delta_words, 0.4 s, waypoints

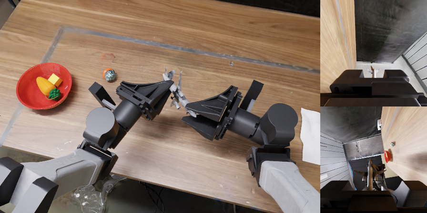R 66 554 266, -88 0 48, -10 98 -18, 46. L 24 550 336, 60 -10 79, -22 -97 4, 13. Camera 751, 0 89 46, 100 0 0

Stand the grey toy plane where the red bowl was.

R up 10 away 5 tipaway 2 open 2 L right 0 tipaway 0 close 13
